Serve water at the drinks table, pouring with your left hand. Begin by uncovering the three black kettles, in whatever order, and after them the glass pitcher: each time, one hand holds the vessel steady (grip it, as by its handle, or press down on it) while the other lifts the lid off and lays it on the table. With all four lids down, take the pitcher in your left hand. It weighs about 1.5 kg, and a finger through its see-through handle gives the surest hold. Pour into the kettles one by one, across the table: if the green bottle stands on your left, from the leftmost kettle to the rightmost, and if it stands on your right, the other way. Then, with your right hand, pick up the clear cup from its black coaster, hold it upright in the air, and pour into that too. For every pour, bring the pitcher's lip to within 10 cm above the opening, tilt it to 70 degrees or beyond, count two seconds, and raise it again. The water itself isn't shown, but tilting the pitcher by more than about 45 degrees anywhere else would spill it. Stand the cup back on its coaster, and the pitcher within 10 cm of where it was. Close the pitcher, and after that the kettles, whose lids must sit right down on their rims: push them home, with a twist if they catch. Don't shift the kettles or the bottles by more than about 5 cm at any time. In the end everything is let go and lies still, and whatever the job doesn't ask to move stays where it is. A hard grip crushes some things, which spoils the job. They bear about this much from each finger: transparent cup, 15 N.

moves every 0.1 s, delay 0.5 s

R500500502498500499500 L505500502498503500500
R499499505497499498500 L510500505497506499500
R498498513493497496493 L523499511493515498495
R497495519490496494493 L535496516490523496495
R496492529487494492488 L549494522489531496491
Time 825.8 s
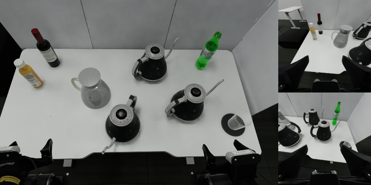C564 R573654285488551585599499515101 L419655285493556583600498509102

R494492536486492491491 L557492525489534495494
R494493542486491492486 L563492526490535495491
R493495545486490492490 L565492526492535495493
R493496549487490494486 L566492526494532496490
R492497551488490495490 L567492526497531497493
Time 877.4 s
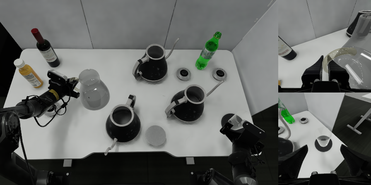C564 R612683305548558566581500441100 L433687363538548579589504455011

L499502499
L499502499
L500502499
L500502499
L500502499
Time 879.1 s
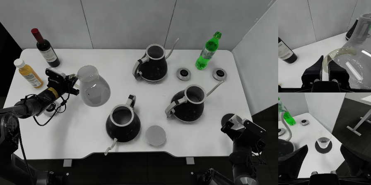C564 R613681306548556567581500442100 L434681365539544581590502456011

L511477509507504515490
L514475510507505518490
L514474511507504518490
L514473512507503518490
L514472513508502518490
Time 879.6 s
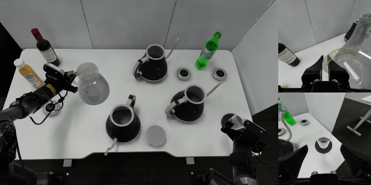C564 R613681306548556567581500442100 L435674365539544581588508453011

L514470512508500517490
L514468512507499517490
L513466511507498514490
L513464511507497513490
L514463509506496512490
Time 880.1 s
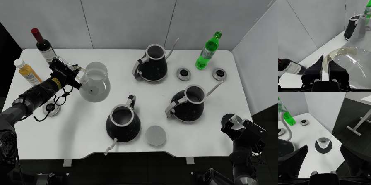C564 R613681306548556567581500442100 L441667368536545581580530448011

L514462508505495510490
L514461506504494507490
L515460505504493505490
L516458503502491500490
L516457501501490496490
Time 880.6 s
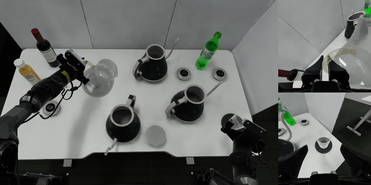C564 R613681306548556567581500442100 L449658371530546584572547448011

L516457499500490492490
L517456497500490490490
L520457495500491488490
L522456494500491486490
L527456494501493487490
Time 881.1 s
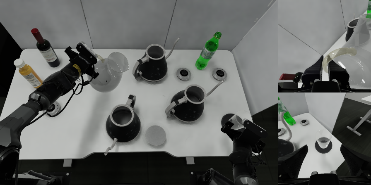C564 R613681306548556567581500442100 L458649372524547585573549453011

L531457493501495489490
L536464493503498494490
L539471493503501498490
L541479493504502501490
L540483494505502503490
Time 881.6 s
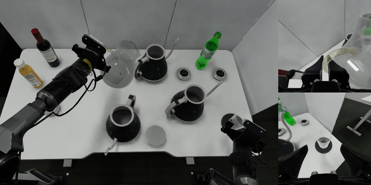C564 R613681306548556567581500442100 L467641370522548585585534459011

L538487495505501503490
L537489496505501503490
L534492497507500505490
L531494498508500507490
L525496501510501511490
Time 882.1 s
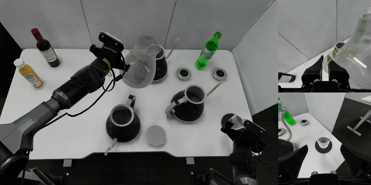C564 R613681306548556567581500442100 L487636366528548583588522458011

L519497504512501515490
L511494507513501517490
L506490508514500517490
L500483509514499514490
L496476509514498512490
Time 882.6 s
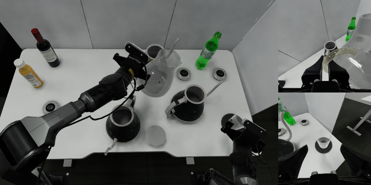C564 R613681306548556567581500442100 L506646363532550580584524452011

L494471509514497510490
L492468509514496509490
L490466509513495507490
L488465510512494506490
L486464510511494505490
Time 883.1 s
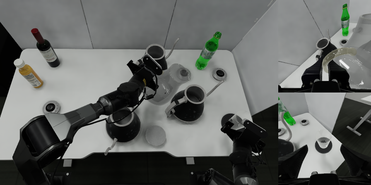C564 R613681306548556567581500442100 L515657362531552579574539445011

L485463510511493505490
L485464510511493505490
L484464510511494505490
L485469509510494505490
L485477507508494505490
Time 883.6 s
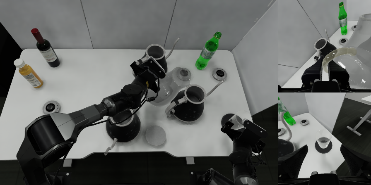C564 R613681306548556567581500442100 L517659362532552580571543444011

L487486505505495504490
L490495503502496503490
L494501501500498502490
L497503501
L499503500
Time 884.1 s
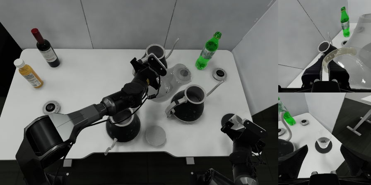C564 R613681306548556567581500442100 L517652363530547583571547448011

L499503500
L499502500
L499502500
L499502500
L499502500
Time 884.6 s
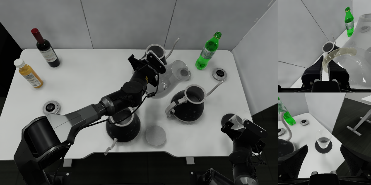C564 R613681306548556567581500442100 L514649364526544586571551452011

L499502500
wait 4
L501499500501500501490
L502499500
L506497500503501504490
L509496499505501506490
L514493498507502509490
L517491496509503511490
L519486495510503514490
L520482494511503516490
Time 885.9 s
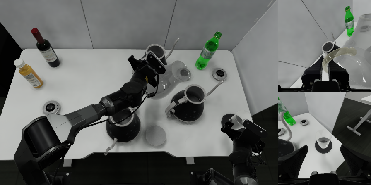C564 R613681306548556567581500442100 L514650364525545586571551452011

L517479495512501518490
L513478495513500520490
L510477496514499521490
L508477496514499522490
L507477497515499523490
